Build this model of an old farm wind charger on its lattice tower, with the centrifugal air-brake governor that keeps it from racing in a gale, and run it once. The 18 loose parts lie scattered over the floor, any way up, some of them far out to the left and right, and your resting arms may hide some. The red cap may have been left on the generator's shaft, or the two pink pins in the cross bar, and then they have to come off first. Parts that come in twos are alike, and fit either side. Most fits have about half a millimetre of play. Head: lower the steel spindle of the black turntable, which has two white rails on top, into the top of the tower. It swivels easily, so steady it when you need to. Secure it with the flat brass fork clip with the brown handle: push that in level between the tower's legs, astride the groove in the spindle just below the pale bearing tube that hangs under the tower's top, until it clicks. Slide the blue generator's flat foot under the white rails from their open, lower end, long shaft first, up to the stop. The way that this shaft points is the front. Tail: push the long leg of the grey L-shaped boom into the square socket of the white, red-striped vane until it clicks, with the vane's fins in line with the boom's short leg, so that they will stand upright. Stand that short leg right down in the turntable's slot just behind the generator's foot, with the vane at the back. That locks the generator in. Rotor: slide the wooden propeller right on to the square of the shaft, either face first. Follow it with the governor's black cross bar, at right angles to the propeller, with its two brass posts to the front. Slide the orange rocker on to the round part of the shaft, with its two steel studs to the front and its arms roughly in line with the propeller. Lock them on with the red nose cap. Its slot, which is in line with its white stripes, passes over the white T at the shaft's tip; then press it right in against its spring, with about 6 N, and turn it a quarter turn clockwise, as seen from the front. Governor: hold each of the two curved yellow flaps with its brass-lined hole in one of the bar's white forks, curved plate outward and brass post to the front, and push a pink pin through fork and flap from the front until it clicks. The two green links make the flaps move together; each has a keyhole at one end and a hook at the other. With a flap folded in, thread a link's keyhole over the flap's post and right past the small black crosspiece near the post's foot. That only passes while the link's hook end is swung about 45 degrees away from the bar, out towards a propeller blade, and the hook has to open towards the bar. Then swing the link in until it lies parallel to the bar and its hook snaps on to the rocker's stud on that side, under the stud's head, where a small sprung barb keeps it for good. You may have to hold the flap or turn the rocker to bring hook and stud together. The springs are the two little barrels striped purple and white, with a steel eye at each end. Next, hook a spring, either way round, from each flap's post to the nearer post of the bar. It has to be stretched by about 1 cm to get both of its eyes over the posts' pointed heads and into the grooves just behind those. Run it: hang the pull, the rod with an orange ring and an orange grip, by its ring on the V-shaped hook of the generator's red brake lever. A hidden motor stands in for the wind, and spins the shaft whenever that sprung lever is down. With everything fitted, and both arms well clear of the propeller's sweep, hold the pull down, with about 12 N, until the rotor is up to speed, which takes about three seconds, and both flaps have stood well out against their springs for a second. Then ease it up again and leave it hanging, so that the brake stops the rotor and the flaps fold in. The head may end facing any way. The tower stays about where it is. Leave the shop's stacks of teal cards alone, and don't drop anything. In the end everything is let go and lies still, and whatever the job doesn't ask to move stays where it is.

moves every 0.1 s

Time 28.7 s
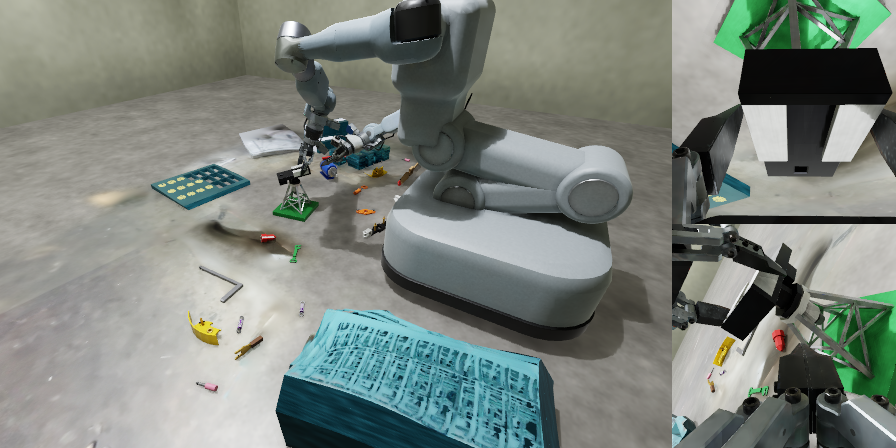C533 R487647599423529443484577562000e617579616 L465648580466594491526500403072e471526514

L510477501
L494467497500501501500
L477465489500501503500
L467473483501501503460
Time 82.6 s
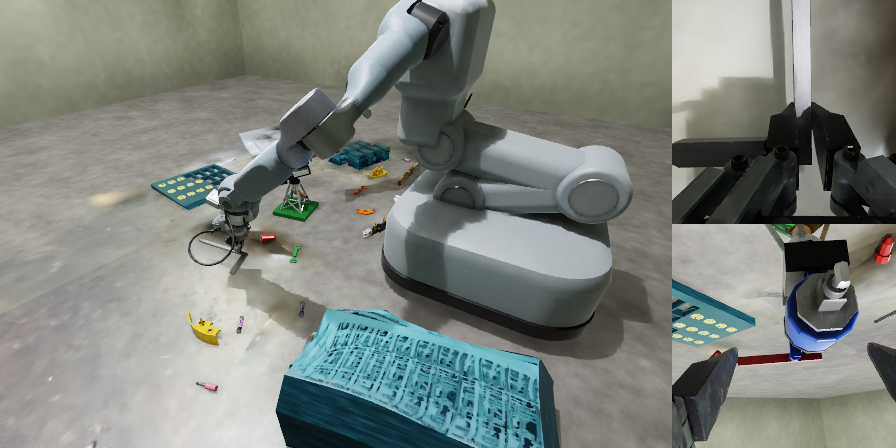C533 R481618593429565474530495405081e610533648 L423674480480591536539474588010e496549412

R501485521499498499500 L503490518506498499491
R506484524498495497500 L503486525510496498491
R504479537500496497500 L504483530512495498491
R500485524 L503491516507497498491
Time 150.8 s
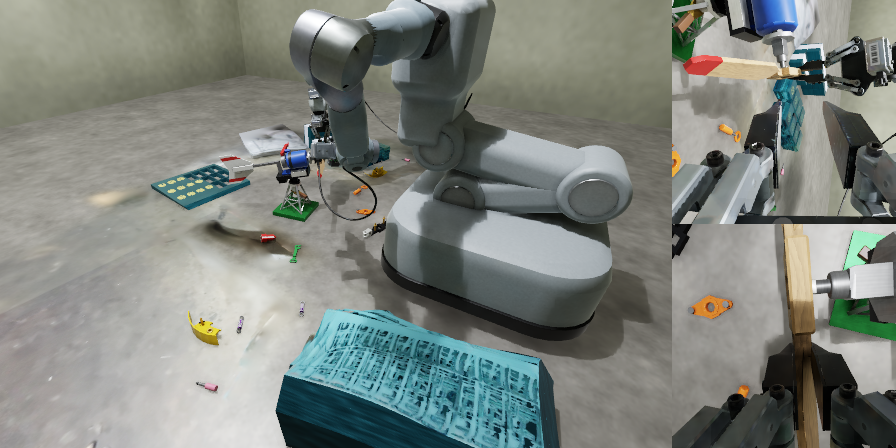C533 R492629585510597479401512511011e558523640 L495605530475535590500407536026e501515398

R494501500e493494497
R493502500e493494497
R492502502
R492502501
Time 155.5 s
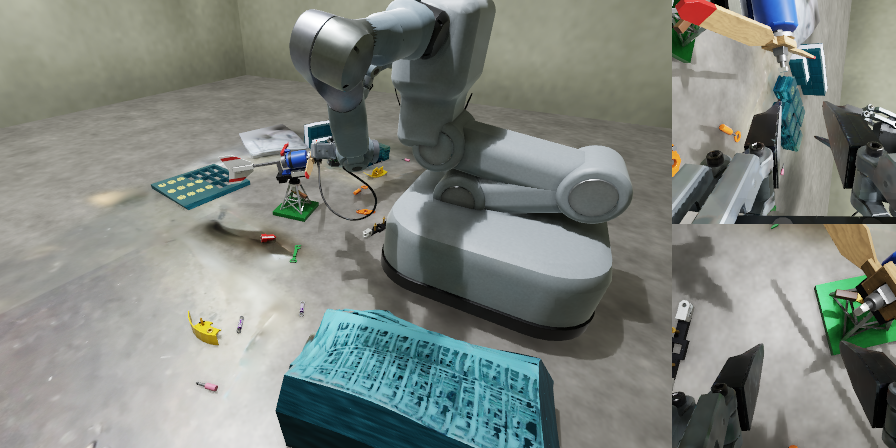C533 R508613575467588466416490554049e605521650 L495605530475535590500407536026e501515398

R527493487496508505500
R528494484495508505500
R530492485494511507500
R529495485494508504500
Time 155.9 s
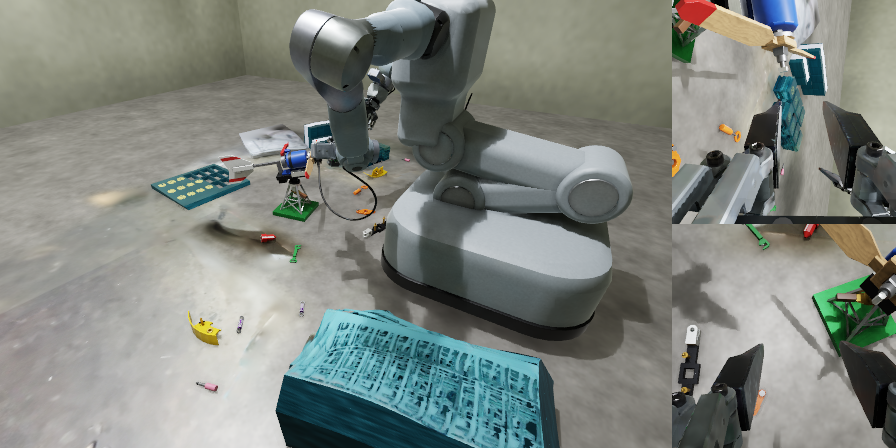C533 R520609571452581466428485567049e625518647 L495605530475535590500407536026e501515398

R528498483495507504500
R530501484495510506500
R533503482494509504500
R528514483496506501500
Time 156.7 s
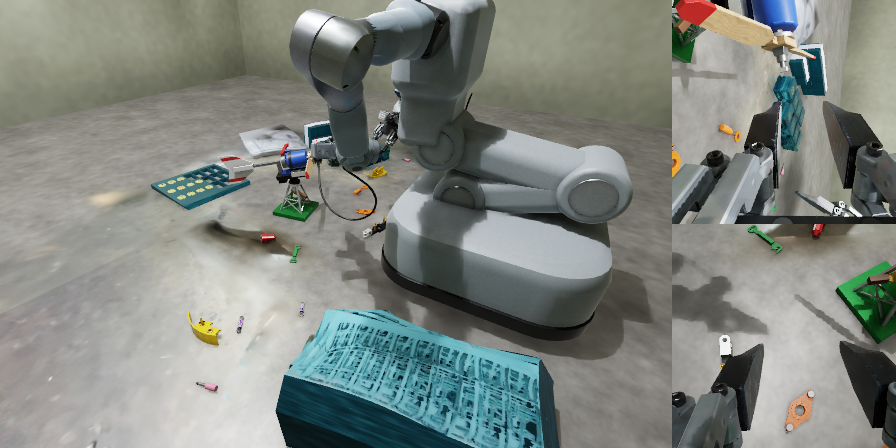C533 R537621560442575468440487579049e633520644 L495605530475535590500407536026e501515398

R511537490500498495500
R507524496
R508524494500499497500
R507530493500499497500
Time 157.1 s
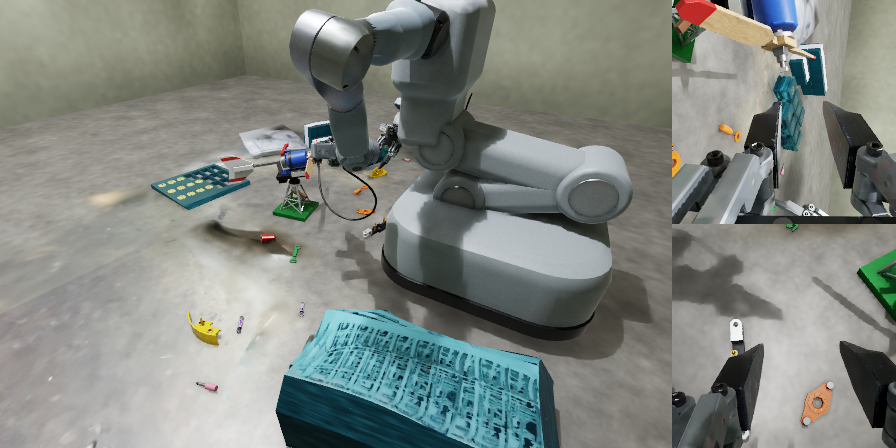C533 R540632557446578468438489577049e626526645 L495605530475535590500407536026e501515398

R510536491500498496500
R507524495500499497500
R507524495500499497500
R507530493500499497500e489522497
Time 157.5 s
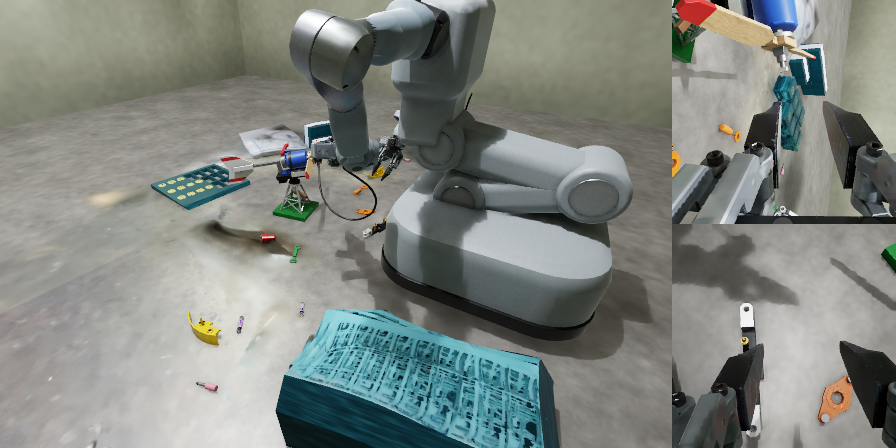C533 R542641555450580467436491576049e620532646 L495605530475535590500407536026e501515398

R510537491501498495500e488526495
R506524495501499497500
R505523495500499498500
R507530494500499497500
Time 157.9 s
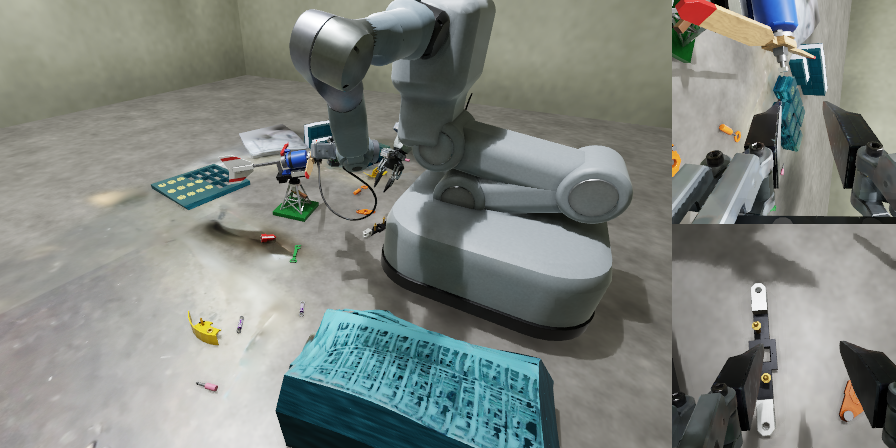C533 R545654551454582466434494575049e616541644 L495605530475535590500407536026e501515398

R509536492501498496500
R507524495501499497500
R507523495500499497500
R507526494500499497500
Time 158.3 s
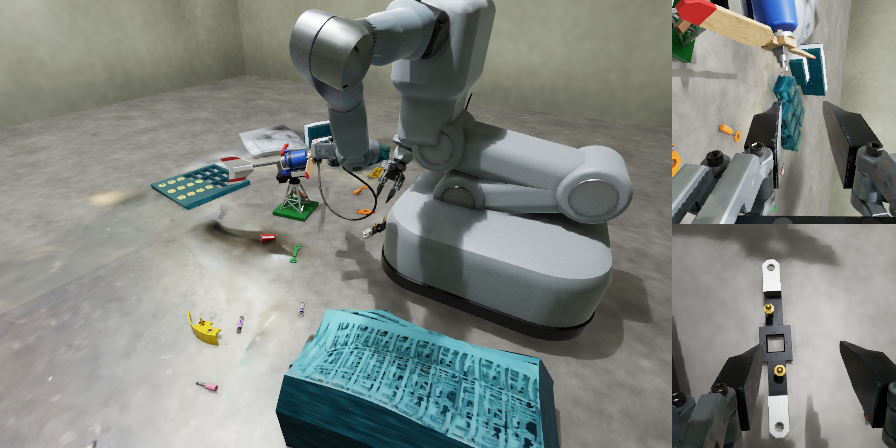C533 R548664549459584466432497573049e611548642 L495605530475535590500407536026e501515398

R507527494500499497500
R506523496500499497500
R505517497
R504513497501499498500
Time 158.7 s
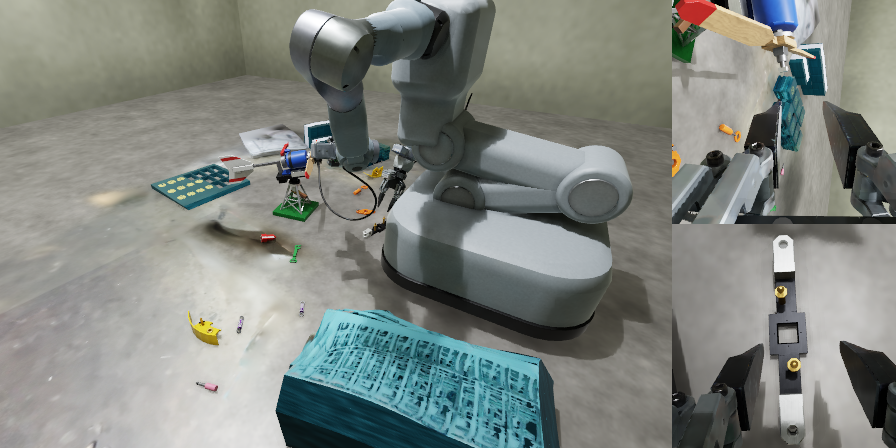C533 R550672547462586465431499572049e608553640 L495605530475535590500407536026e501515398

R504511497
R502510497e502507496
R502509498e503506496
R502508498500500499500
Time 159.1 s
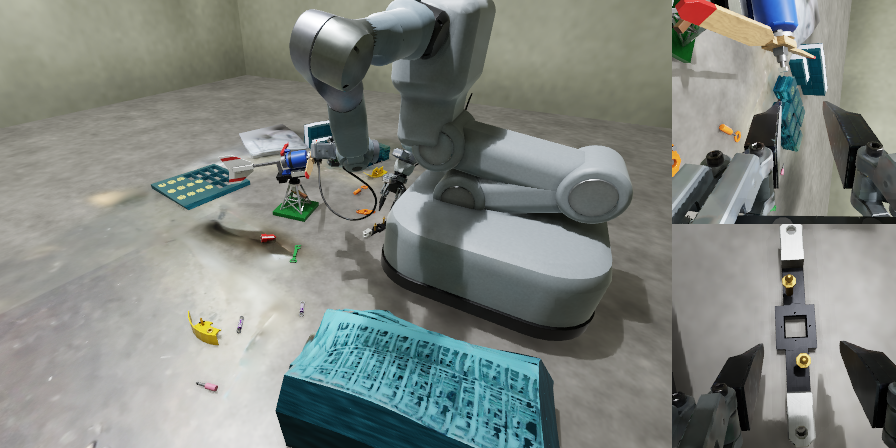C533 R551676546463586466431499572049e608555639 L495605530475535590500407536026e501515398

R501508498
R501508498500500499500
R501506498
R500503499
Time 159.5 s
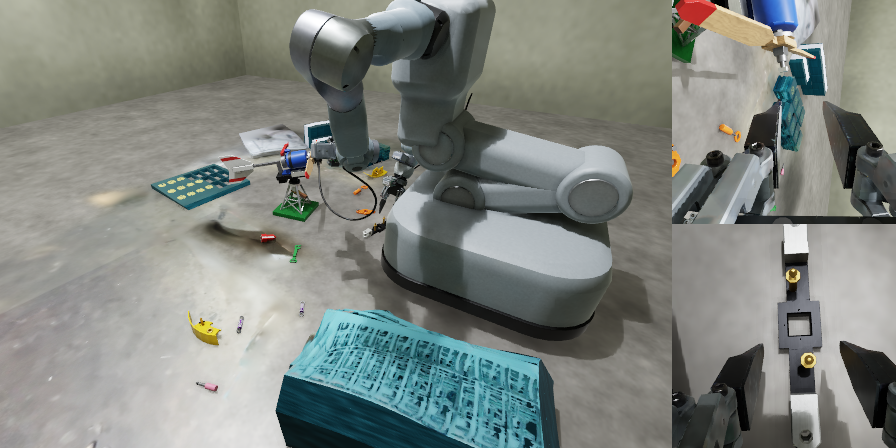C533 R552678546464587466431499572049e607557638 L495605530475535590500407536026e501515398

hold
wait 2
R497510497
R494517495499500499500
R495517496
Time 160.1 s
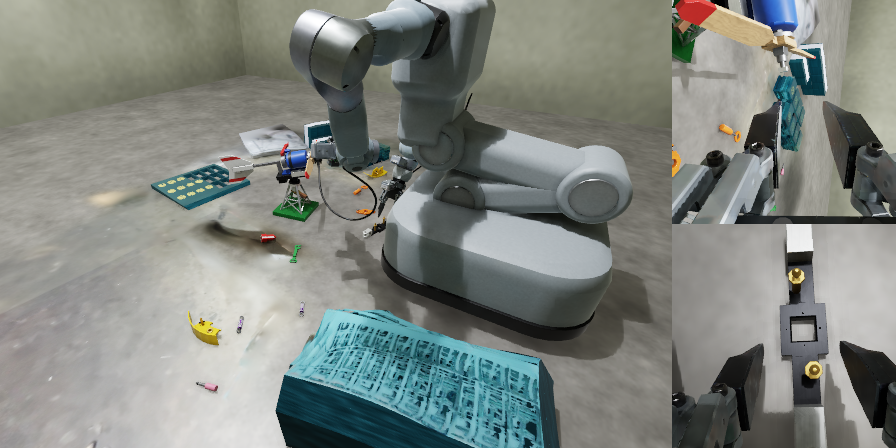C533 R550682544465587465431501572049e605560636 L495605530475535590500407536026e501515398

R494514498
R496512497
R496510497
R497509498
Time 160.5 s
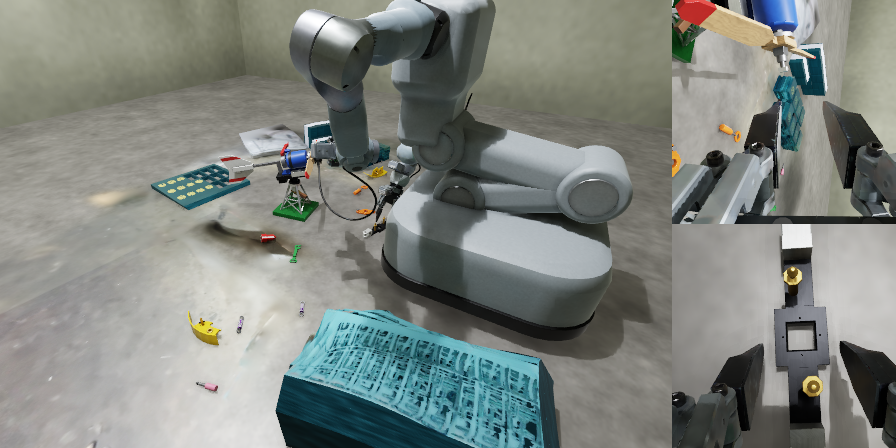C533 R549686543465587465431501572049e602563634 L495605530475535590500407536026e501515398

R498508498
R498507498
R499504498
R498503499
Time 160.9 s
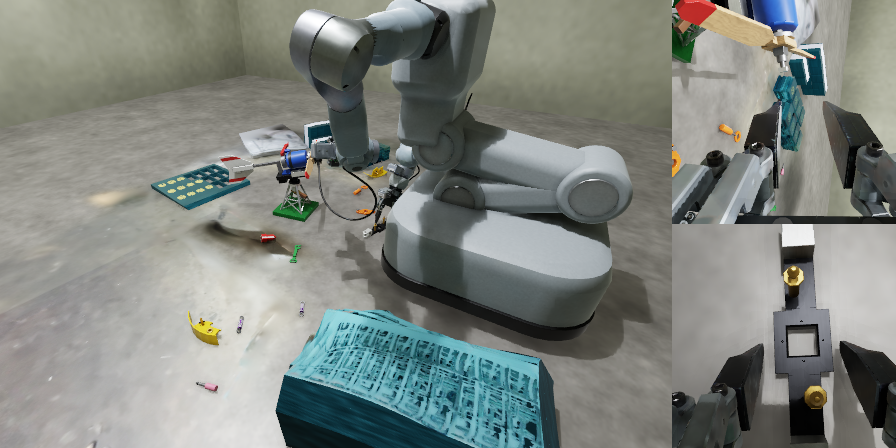C533 R548689542465587465431501572049e601565633 L495605530475535590500407536026e501515398

R498504499
R498504499
R499503499
R500501499500500499460
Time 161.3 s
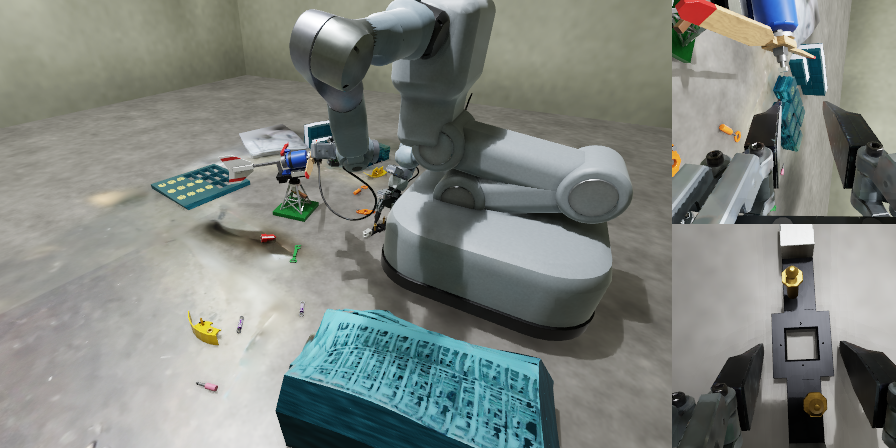C533 R547690542465587465431501572049e601566632 L495605530475535590500407536026e501515398

R500500499500500499460
R499500500500500500462
R499499500500500500465
R499499500500500500465
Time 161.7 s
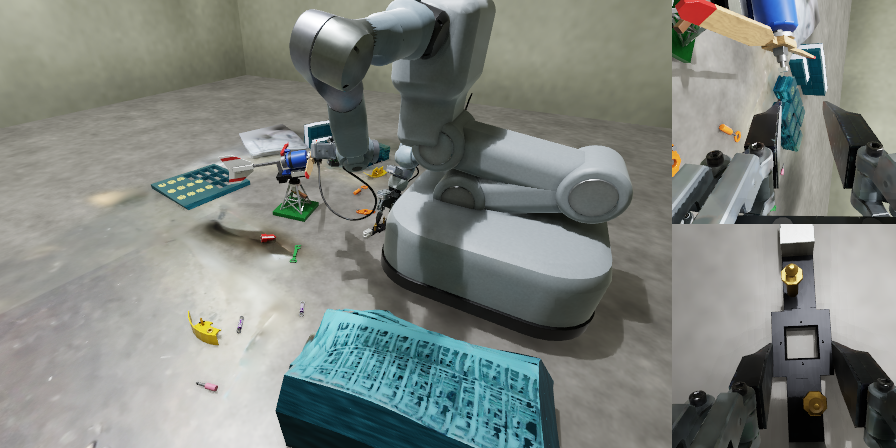C533 R547690542465587465431501572036e600565632 L495605530475535590500407536026e501515398

R499499500500500500465
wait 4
R500487499
R500475500500499500490
R495471499502492503490
R491472498503485505490
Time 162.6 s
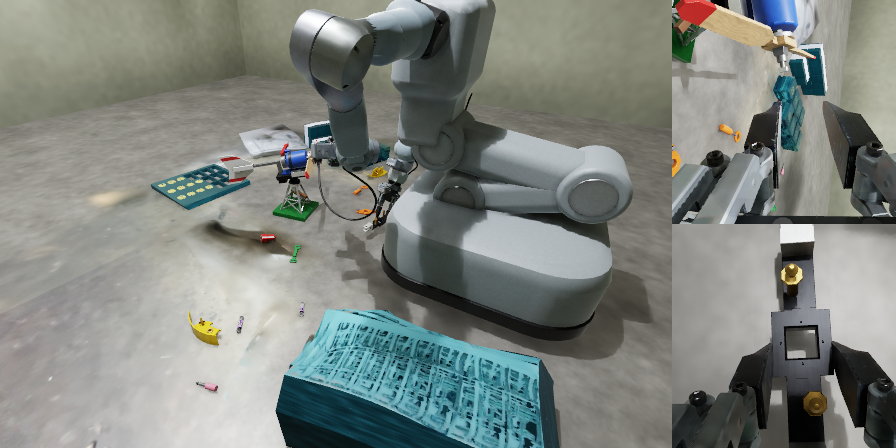C533 R546682541467587464425498566036e600561635 L495605530475535590500407536026e501515398

R490476497504483506490
R489480499505483506490
R491481497504483505490
R489480496504483506490
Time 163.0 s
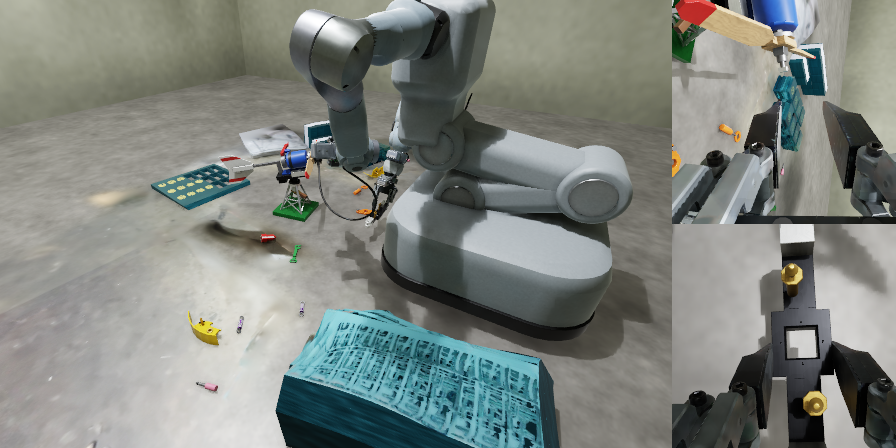C533 R543673541469587462412488545036e593555639 L495605530475535590500407536026e501515398

R489481497505483506490
R490481496504482506490
R489480496504482506490
R489481498505483506490
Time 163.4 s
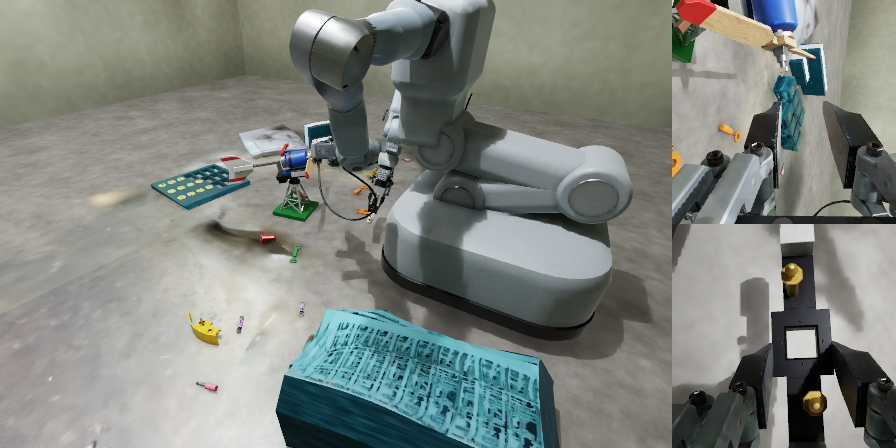C533 R539666540472587460405478520036e584549641 L495605530475535590500407536026e501515398

R489481498505483506490
R490481498505483506490
R489481499505483507490
R489481500506483507490
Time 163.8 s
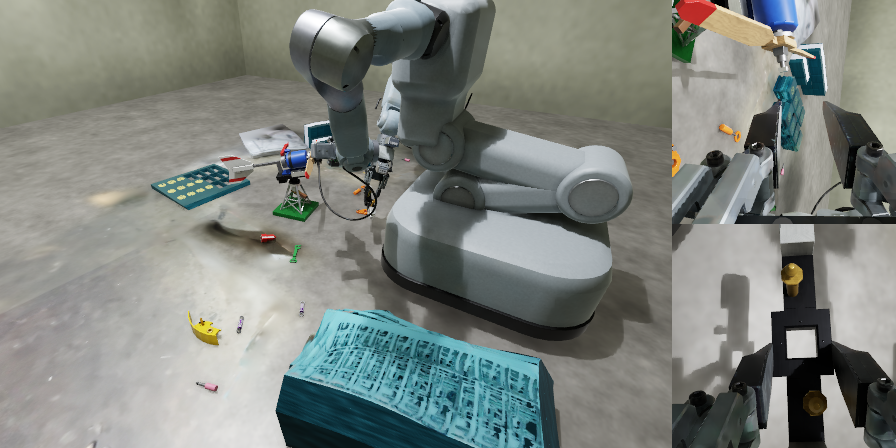C533 R535659539474588460405469495036e575541642 L495605530475535590500407536026e501515398

R488482502507483506490
R487482504508484507490
R486483507509485508490
R488485508510486507490
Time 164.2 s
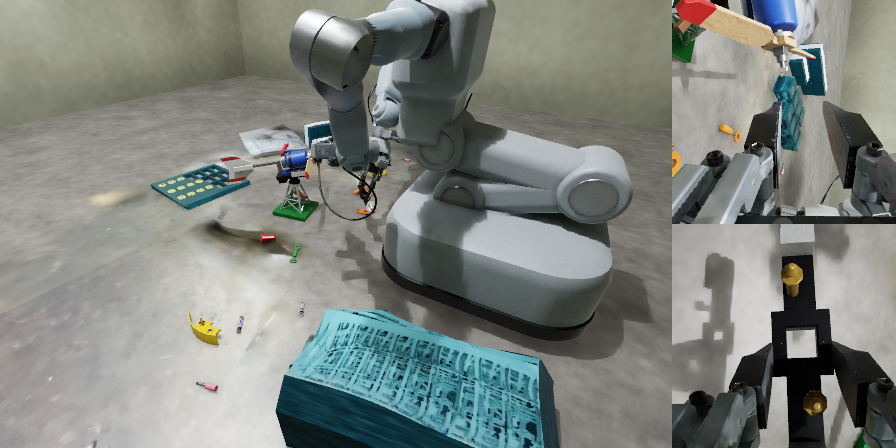C533 R530653541474590464411463472036e566533641 L495605530475535590500407536026e501515398

R487486511511487508490
R486486513511487509490
R487487514512488508490
R487487515513489508490
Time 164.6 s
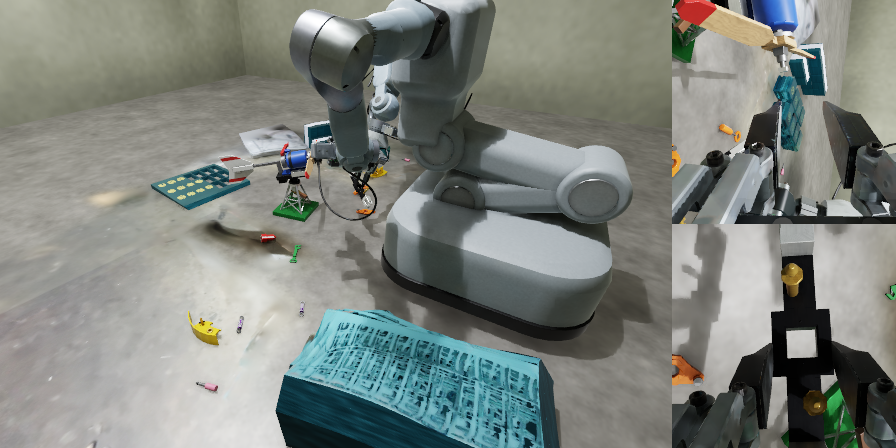C533 R524647547468592476424460448036e555524638 L495605530475535590500407536026e501515398

R486487515513489509490e486485494
R487488516513489509490e490487495
R487488515512490509490
R487488515512489509490
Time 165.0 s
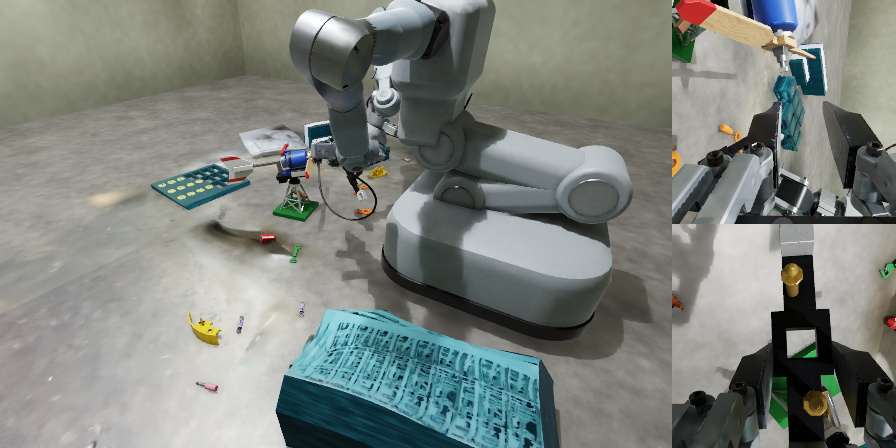C533 R518642554459590487440463430036e550519636 L495605530475535590500407536026e501515398

R487489517513489509490
R487489517512491509490e510506506
R488489515512491508490e506503504
R489489515512490508490
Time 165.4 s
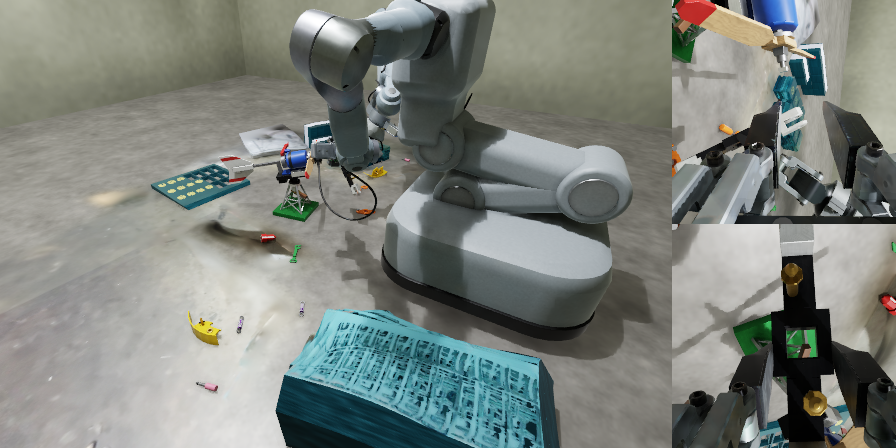C533 R512637561448586497456471415036e552519636 L495605530475535590500407536026e501515398

R487489515512490509490
R487489517513490509490e497495498
R487490517513490509490e499497500
R488490517512490508490
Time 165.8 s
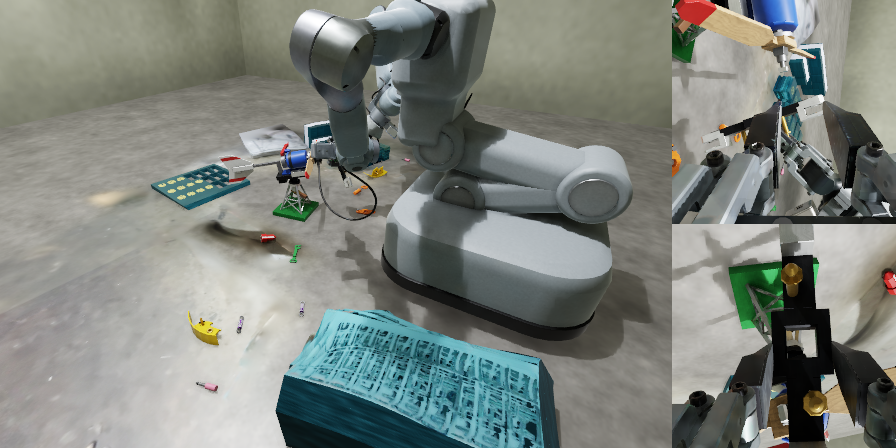C533 R506632568437578504473483405036e550517635 L495605530475535590500407536026e501515398

R488490518512490508490
R486488518513490509490e501497501
R487490517513491509490e509504506
R489493516510493507490
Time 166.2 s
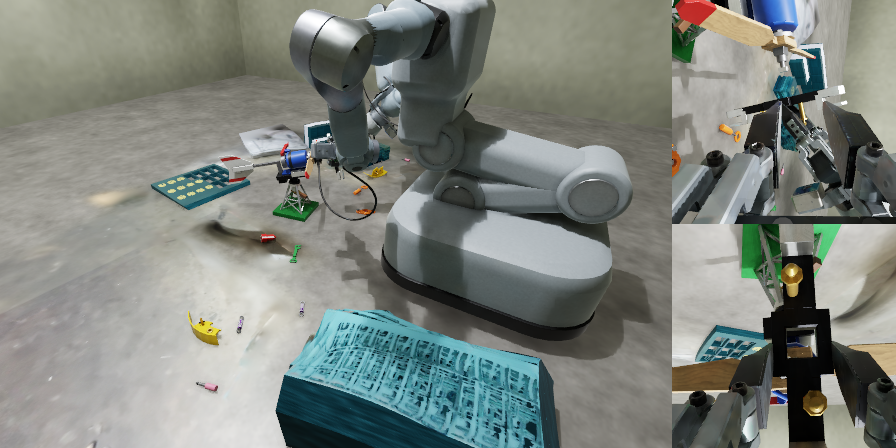C533 R501627574427568507489497401036e550515635 L495605530475535590500407536026e501515398

R491496513508495505490
R489498510505497503490e515508510
R489501504e523514514
R490502505
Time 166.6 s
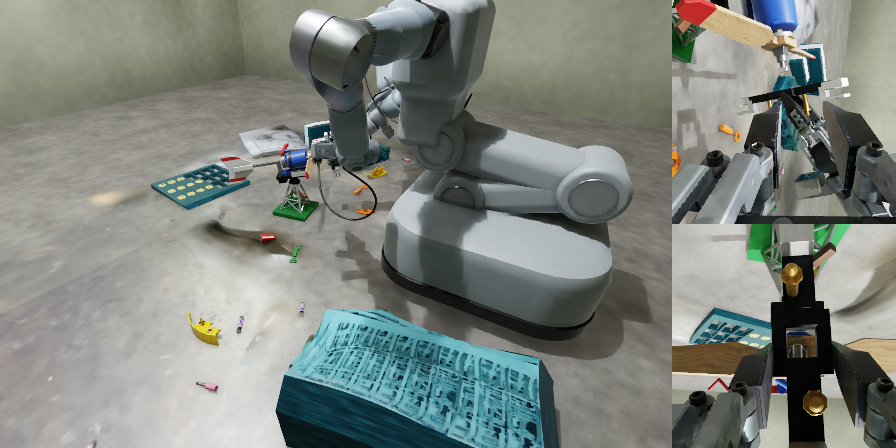C533 R497626577425566507493503400036e554517638 L495605530475535590500407536026e501515398

R490501502
R491501503501500501490e515513507
R491501502e518515509
R492502504
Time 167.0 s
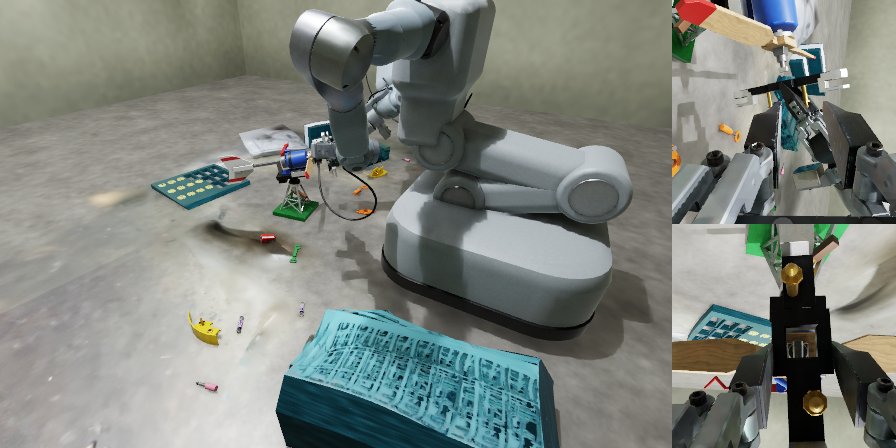C533 R494627577424565507493503400036e558520640 L495605530475535590500407536026e501515398

R494500502
R497500503
R499501502e507506503
R499500502e507506503
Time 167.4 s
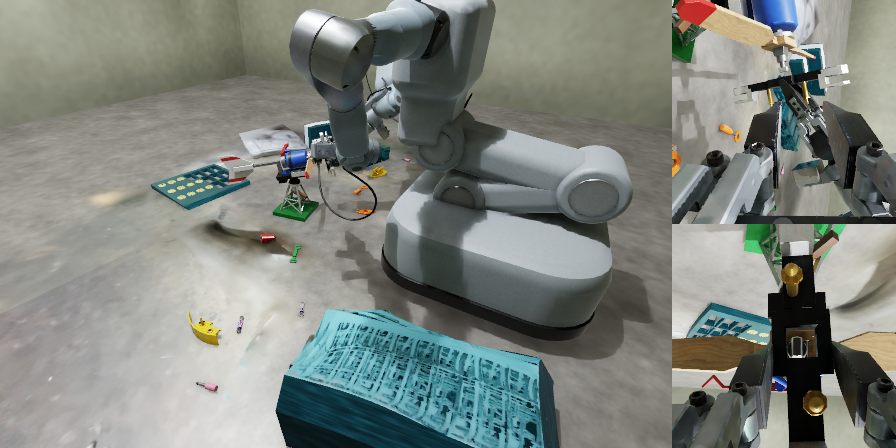C533 R493627577424565507493503400036e559521641 L495605530475535590500407536026e501515398

R499501502
R498500502
R499500502
hold
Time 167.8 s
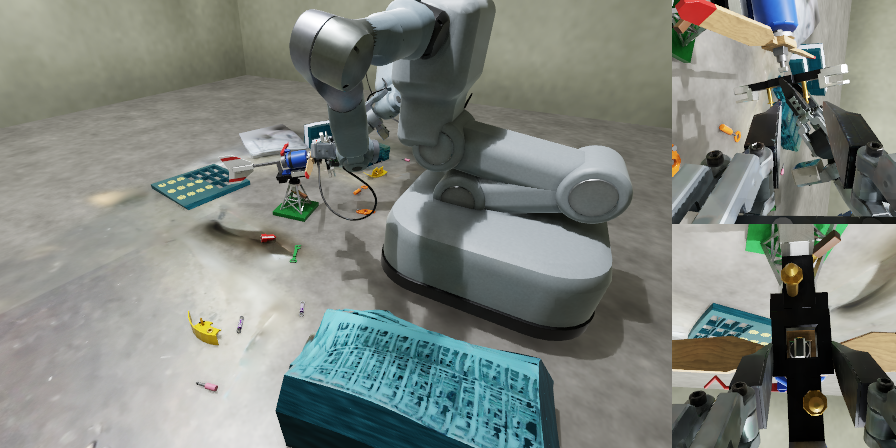C533 R493627578424565508493503400036e560522641 L495605530475535590500407536026e501515398

hold
R500500501499499502490
R500500501497499503490
R502502502
Re508505503
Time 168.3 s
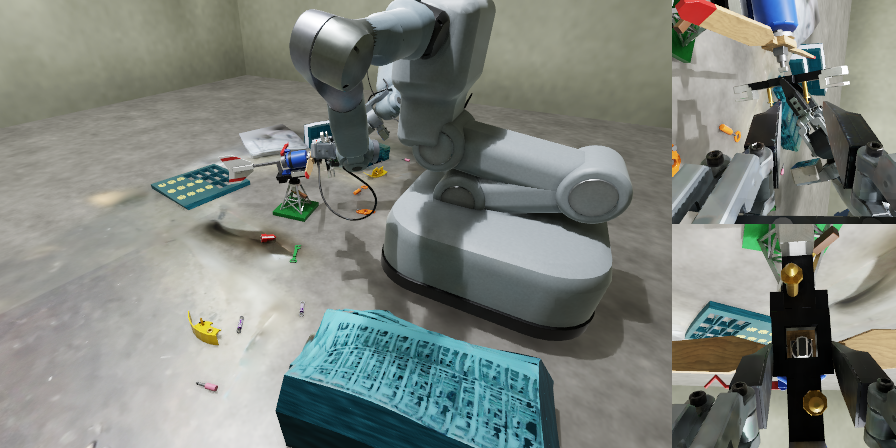C533 R493627578423563506494501400036e563522642 L495605530475535590500407536026e501515398

R497500499e508506503
R495501500
R494500500
R496500500
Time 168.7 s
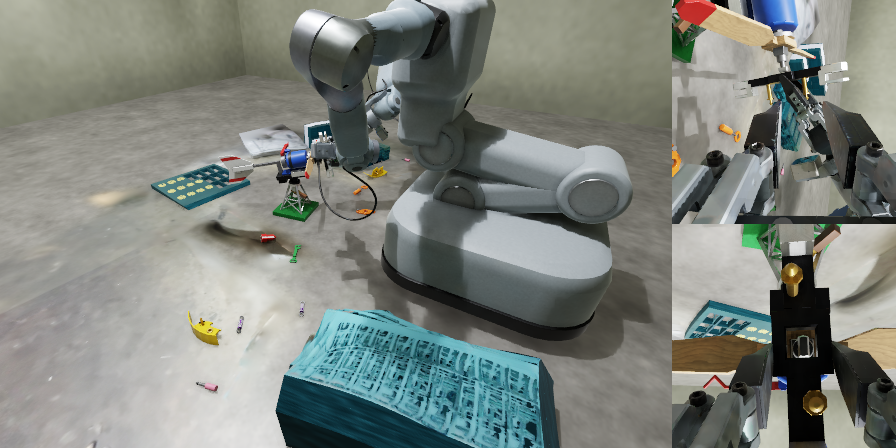C533 R491627578423563506493501400036e564524643 L495605530475535590500407536026e501515398

R497500499e506506502
R497500498e507507502
R497500500
R496499500
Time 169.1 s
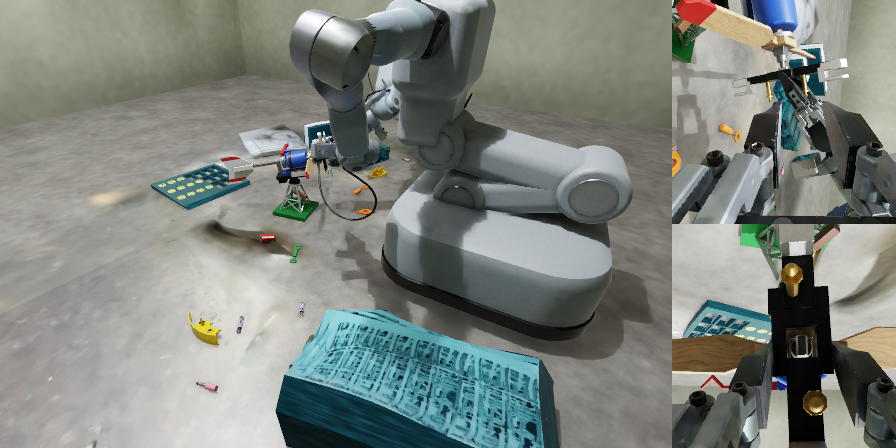C533 R490627578423563505494501400036e566525643 L495605530475535590500407536026e501515398

R496500500
R496500500
R495500499
R493500498
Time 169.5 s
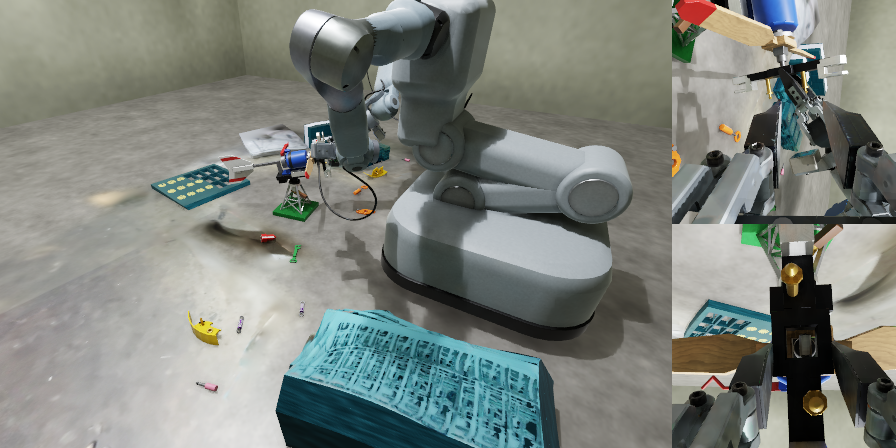C533 R489628579423563506493501400036e565525643 L495605530475535590500407536026e501515398

R492500499e501504500
R492500499e502505500
R493501500
R492501500
